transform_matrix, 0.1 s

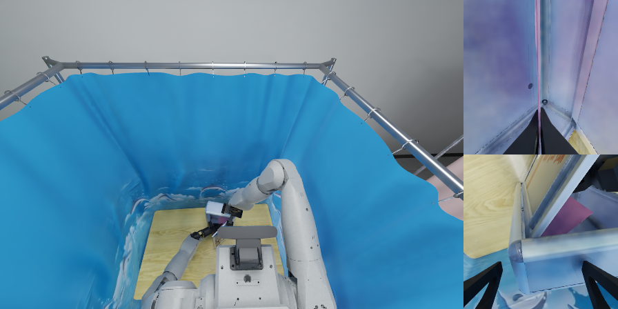R 501 24 291, 23 11 -97, 23 96 16, 90. L 499 95 97, 49 -87 -9, -87 -49 -1, 1. Camera -42 67 1440, 69 -4 -72, -2 -100 3
right matrix: -0.947 0.225 0.231 0.501 0.255 0.961 0.107 0.024 -0.198 0.160 -0.967 0.291; gripper: 0.090
left matrix: 0.039 -0.872 0.489 0.499 -0.081 -0.490 -0.868 0.095 0.996 -0.006 -0.090 0.097; gripper: 0.001

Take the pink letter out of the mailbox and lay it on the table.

right matrix: -0.950 0.225 0.217 0.498 0.251 0.963 0.101 0.023 -0.186 0.151 -0.971 0.288; gripper: 0.089
left matrix: 0.041 -0.861 0.508 0.492 -0.080 -0.509 -0.857 0.103 0.996 -0.005 -0.090 0.116; gripper: 0.000
